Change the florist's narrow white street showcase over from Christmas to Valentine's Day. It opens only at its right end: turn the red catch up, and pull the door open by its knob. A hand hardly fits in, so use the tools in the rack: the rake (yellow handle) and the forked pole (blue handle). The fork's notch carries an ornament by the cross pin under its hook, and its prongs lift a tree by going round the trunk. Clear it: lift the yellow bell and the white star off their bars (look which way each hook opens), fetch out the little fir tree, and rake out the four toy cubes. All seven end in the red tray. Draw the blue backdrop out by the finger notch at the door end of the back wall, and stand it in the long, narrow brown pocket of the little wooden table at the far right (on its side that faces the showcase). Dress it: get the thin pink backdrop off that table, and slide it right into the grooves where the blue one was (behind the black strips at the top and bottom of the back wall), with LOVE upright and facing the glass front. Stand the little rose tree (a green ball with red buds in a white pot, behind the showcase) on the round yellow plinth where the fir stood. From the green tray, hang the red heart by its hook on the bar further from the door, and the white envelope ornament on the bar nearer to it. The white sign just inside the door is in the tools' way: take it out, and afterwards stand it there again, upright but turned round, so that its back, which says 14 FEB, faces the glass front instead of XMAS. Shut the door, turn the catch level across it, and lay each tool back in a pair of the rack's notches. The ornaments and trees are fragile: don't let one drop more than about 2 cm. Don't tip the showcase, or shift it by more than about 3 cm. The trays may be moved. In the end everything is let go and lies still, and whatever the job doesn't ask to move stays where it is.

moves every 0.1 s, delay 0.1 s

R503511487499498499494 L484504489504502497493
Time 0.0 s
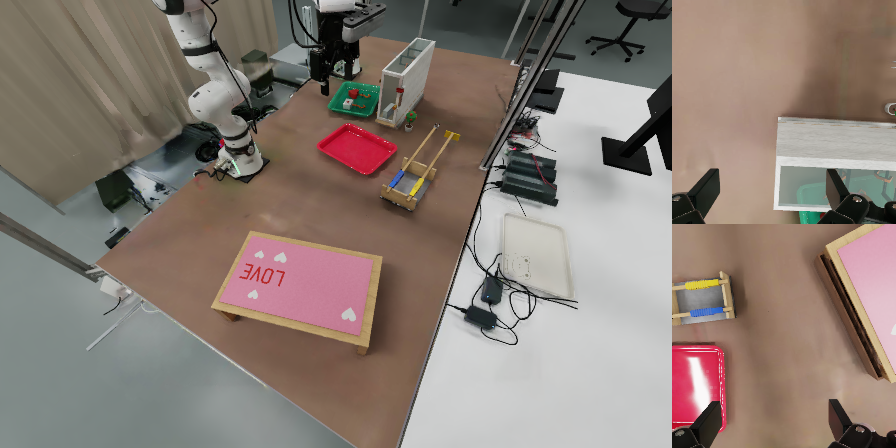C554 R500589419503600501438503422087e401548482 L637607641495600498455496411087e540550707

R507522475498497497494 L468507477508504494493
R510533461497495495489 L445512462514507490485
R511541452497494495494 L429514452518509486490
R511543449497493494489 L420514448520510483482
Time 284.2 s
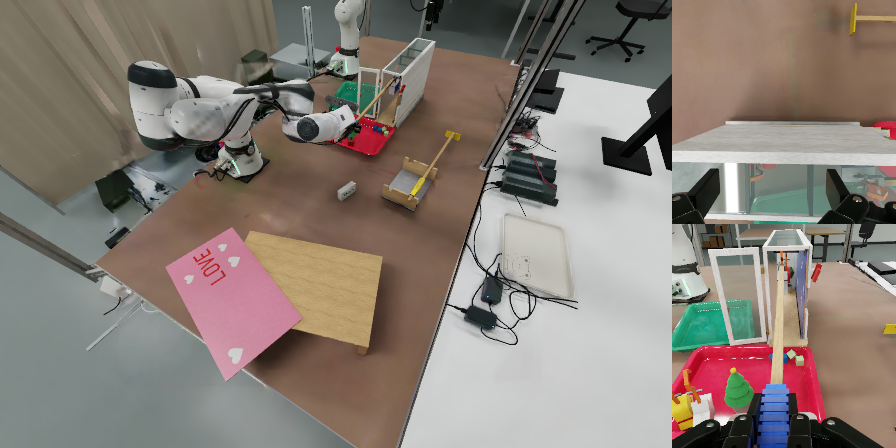C554 R518663499545547576587499450024e382597415 L605618606507600499449502414087e529548704

R521500522497501502490 L492504509502500508500
R519500516497501502490 L490504507502500507500
R516501511497502502490 L488505507502500506500
R514501508497502502490 L488505506502499506500
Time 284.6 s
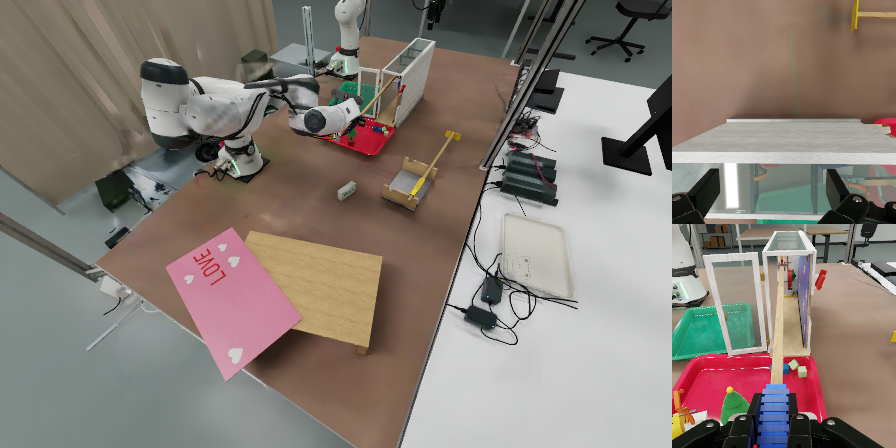C554 R521662505544547577587499451024e389596415 L606618607505600499449502414087e531548704

R512502504497502501490 L488505507502499505500
R510502502497501501490 L488505506502499505500
R509502501497501501490 L490504505501499504500
R509502500497501501490 L494503504501500503500
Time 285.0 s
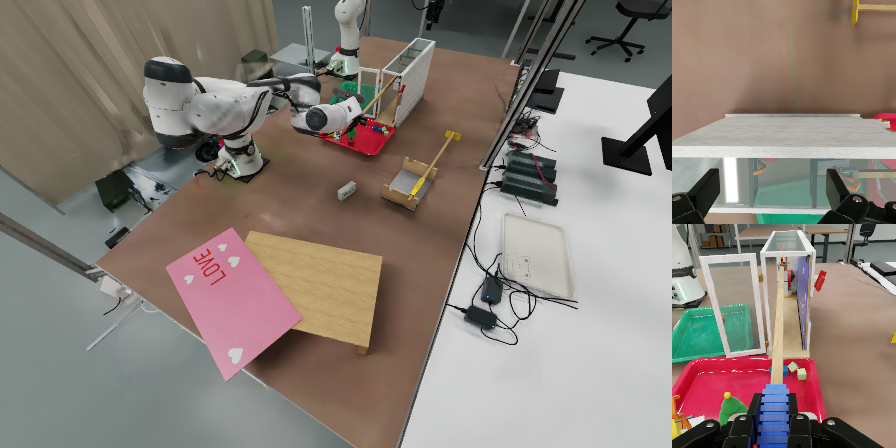C554 R522662506544547576587499450024e391595415 L604619607502600500449501414087e531548704

R508502501497501501490 L497502503
R508502501497501501490 L498502501
R507502501
R505502501
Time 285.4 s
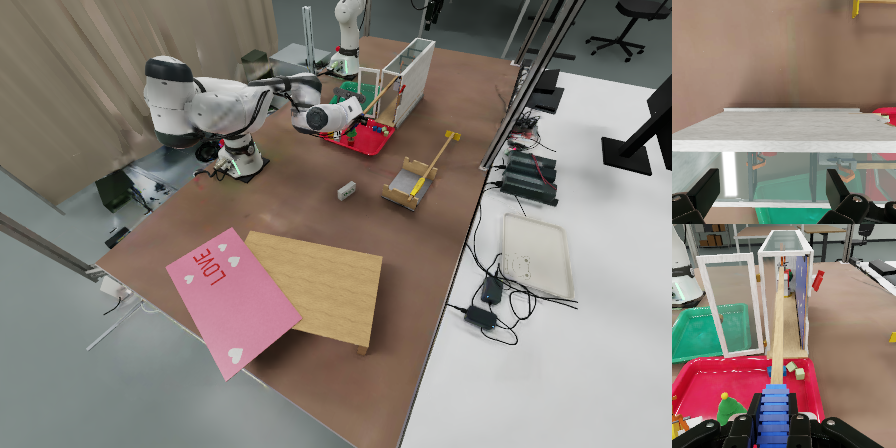C554 R523662507545548575586499450024e393594416 L603619608500600501449500414087e531548704

R503502500
hold
R499500498
R499499498
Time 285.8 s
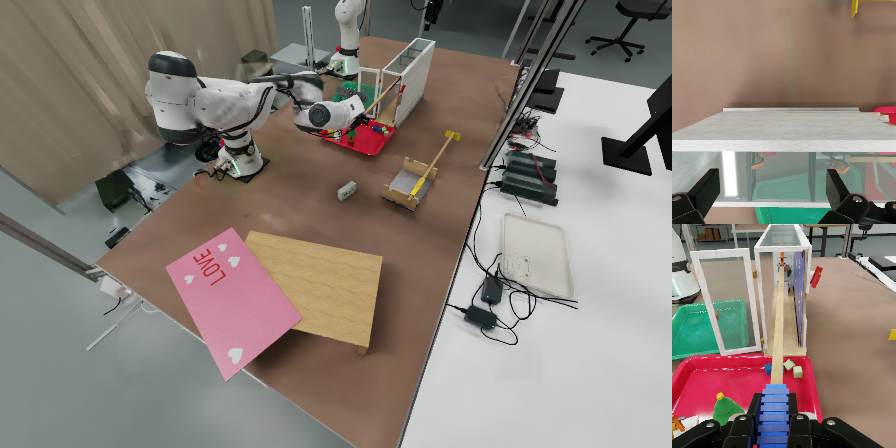C554 R524663507544550574586499449024e395593417 L603619608500600501449500414087e531548704

R499499499
R498499499
R498499499
R498499500
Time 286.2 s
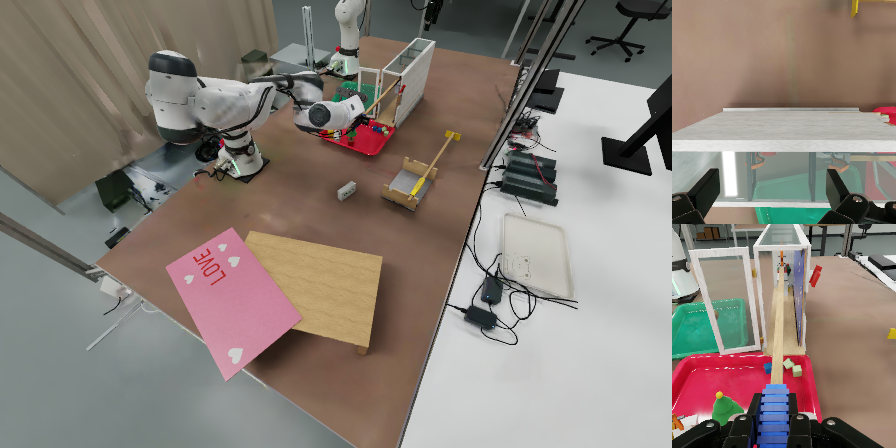C554 R524663507544550574586499449024e395593417 L603619608500600501449500414087e531548704

R498499500
R498498500
R498498500
R498498501
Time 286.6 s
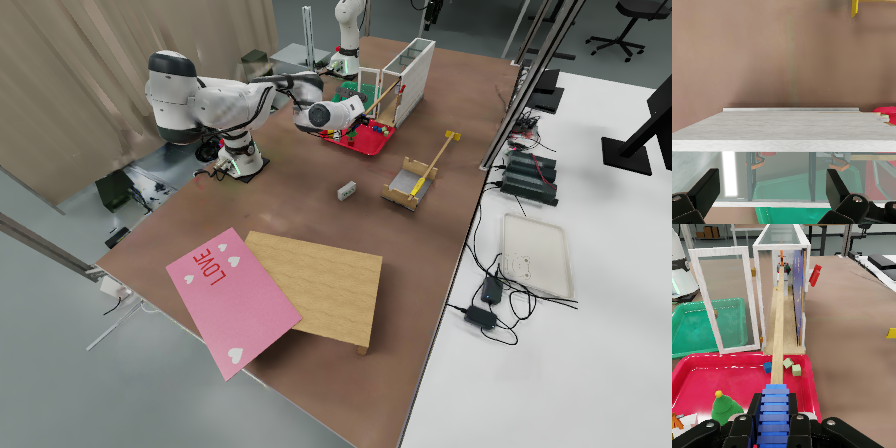C554 R525663506545550574586498449024e395593417 L603619608500600501449500414087e531548704

R498498502
R498498503
R499498503
R499498502
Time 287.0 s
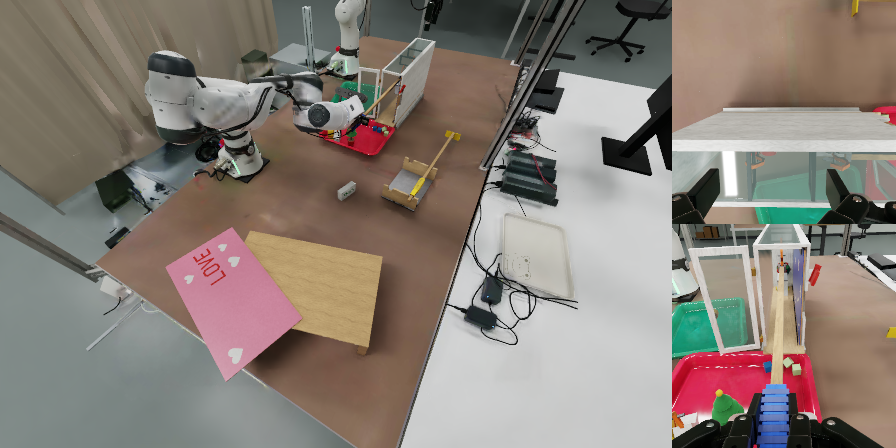C554 R524663506545550574586499449024e394593417 L603619608500600501449501414087e531548704

R500498501
hold
hold
hold
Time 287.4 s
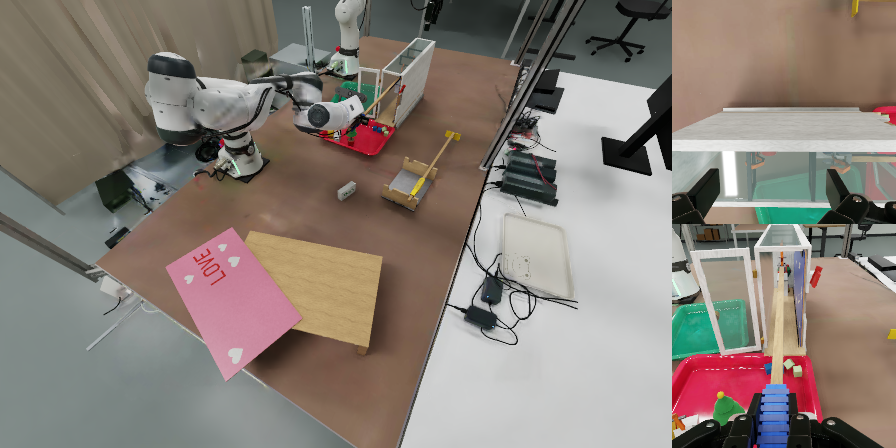C554 R524663507545550574586499449024e394593416 L603619608500600501449501414087e531548704

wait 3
R503499504
R505499508
R508498513
R511498517
R513498519
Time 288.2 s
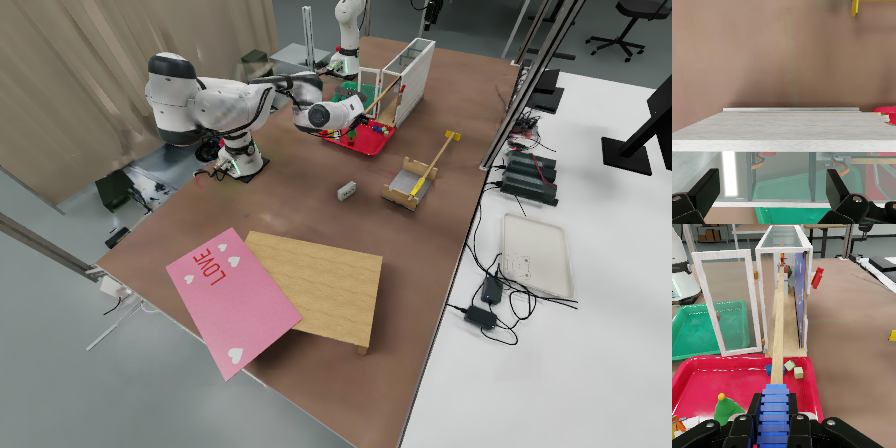C554 R524662508544549575586499450024e395593416 L603619608500600501449500414087e531548704

R515498518
R516500517
R517501515
R518503513
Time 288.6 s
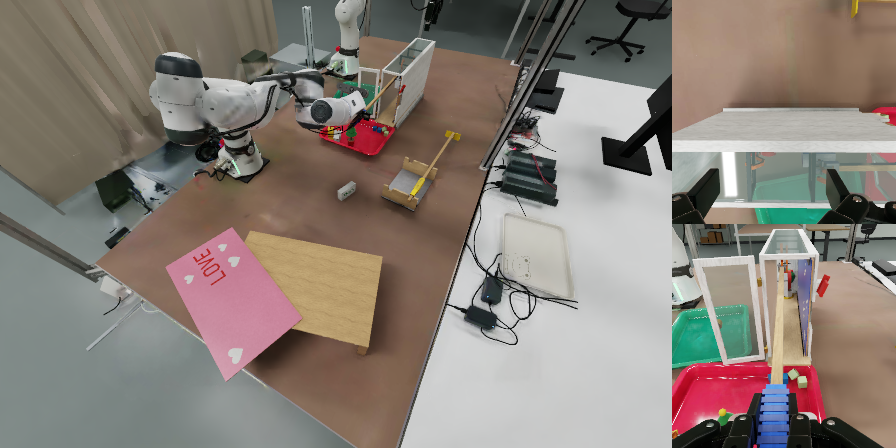C554 R526661513544548576587499450024e399593417 L603619608500600501449500414087e531548704

R518506512
R515512508
R512516504499501500490
R510520501
